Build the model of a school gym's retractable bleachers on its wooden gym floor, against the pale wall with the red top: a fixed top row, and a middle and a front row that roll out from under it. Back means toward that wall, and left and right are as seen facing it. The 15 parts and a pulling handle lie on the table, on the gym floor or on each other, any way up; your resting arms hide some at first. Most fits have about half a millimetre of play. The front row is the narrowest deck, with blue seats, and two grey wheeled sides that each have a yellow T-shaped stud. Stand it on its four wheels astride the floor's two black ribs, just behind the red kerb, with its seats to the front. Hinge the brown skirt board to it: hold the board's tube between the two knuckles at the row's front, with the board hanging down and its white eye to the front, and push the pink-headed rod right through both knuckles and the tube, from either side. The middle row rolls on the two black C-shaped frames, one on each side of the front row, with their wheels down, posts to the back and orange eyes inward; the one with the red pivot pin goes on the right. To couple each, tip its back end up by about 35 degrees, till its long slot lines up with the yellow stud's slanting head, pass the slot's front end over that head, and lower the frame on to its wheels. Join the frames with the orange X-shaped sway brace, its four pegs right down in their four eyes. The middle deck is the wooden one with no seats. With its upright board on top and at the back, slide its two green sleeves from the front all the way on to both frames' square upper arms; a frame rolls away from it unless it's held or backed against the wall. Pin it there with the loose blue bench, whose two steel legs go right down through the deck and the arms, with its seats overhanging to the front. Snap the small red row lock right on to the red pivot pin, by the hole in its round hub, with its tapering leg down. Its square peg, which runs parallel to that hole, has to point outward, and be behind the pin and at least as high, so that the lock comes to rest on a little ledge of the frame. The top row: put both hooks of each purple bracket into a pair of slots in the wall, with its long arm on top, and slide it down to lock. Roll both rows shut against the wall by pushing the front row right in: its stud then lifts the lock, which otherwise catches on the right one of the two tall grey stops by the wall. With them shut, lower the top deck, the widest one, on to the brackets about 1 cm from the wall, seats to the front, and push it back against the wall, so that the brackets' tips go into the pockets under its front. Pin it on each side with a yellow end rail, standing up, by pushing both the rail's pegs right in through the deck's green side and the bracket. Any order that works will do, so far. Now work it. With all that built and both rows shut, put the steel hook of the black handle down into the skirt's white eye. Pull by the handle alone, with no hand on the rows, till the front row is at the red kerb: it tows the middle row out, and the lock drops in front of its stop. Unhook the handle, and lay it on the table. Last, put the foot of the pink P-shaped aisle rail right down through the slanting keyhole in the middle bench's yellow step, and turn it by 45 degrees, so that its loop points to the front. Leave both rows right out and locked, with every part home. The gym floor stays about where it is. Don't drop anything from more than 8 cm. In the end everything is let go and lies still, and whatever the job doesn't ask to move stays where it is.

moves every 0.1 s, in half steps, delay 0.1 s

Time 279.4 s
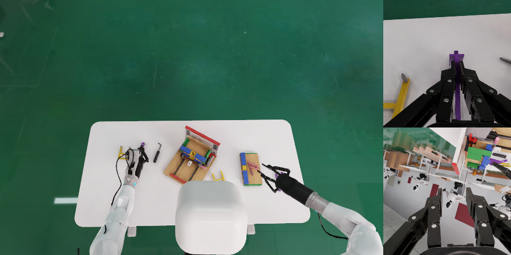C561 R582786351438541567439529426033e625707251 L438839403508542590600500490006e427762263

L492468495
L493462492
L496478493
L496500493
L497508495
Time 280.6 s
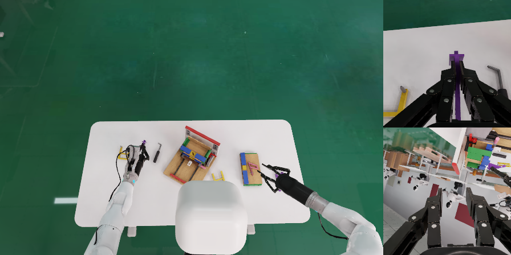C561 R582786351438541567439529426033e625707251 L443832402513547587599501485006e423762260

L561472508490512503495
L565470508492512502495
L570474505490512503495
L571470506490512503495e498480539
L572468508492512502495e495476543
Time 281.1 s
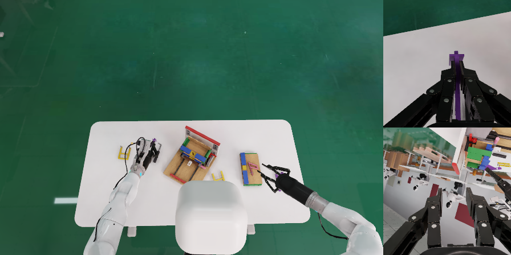C561 R582786351438541567439529426033e625707251 L462827402521557580596502473006e424759267

L560466511493512504495
L559468509492510502495
L568468508492512502495
L571468509492512502495
L568466508494512501495
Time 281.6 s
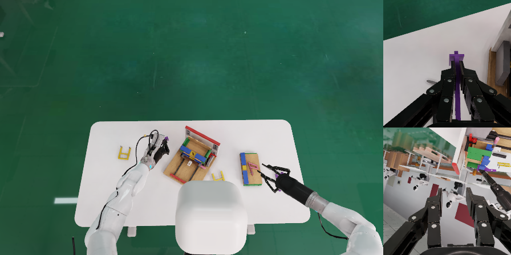C561 R582786351438541567439529426033e625707251 L475822403526563573593503464006e425754276

L570468507492512502495
L565472508492512502495e518458554
L547474509496508500495e509468539
L534476510496506500495
L533484504494506501495
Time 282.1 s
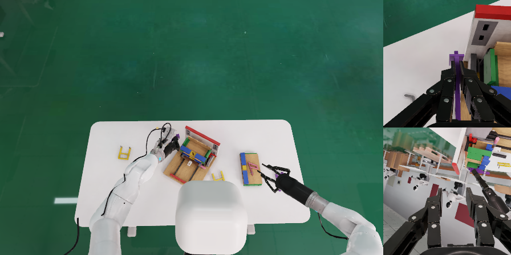C561 R582786351438541567439529426033e625707251 L487817404530568566590502456006e430747286

L540480504496506500495
L531484505498506501495
L527488502497506502495
L522492501496504500495
L523488503497504499495
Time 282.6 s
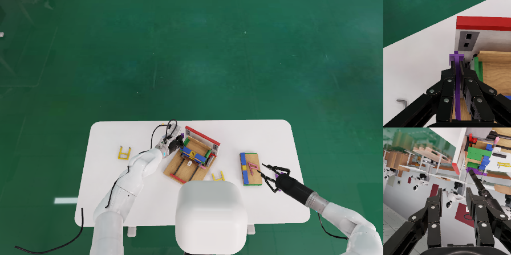C561 R582786351438541567439529426033e625707251 L494814404533571562588502452006e433742292

L518492503497504499495
L517492501496504500495
L513492502
L513492502498504501495
L512496500497504502495
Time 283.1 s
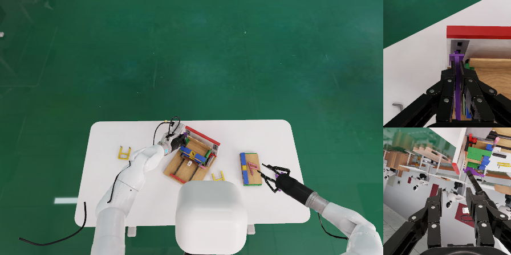C561 R582786351438541567439529426033e625707251 L497813404534573559586501449006e436739295

L510496501
L508494502
L504498500
hold
hold
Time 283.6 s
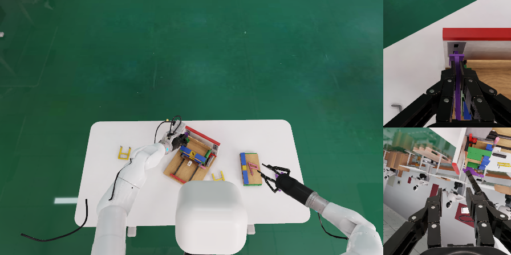C561 R582786351438541567439529426033e625707251 L498812404534574558586501449006e437737296

L507498503
L510496506502502499495
L511494507
L507498508
L506498506
L506496506
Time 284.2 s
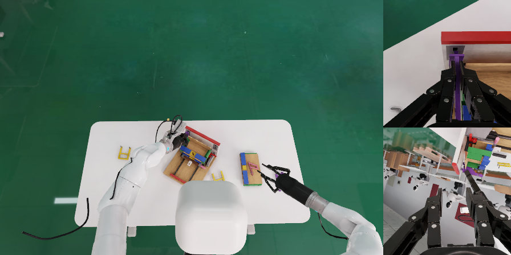C561 R582786351438541567439529426033e625707251 L499812405535574558585501448006e438736297

L506496506
L503494505
L505494504
L503494505
L504494507
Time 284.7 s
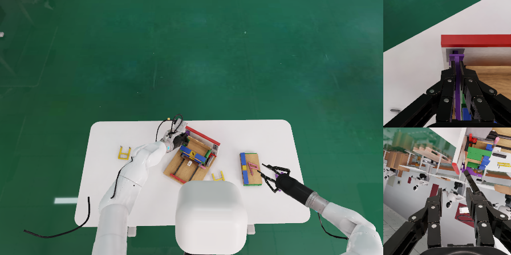C561 R582786351438541567439529426033e625707251 L499812406535574558585501448006e439736297

L506496506
L506498506
L505498509
L505498509
L507496508
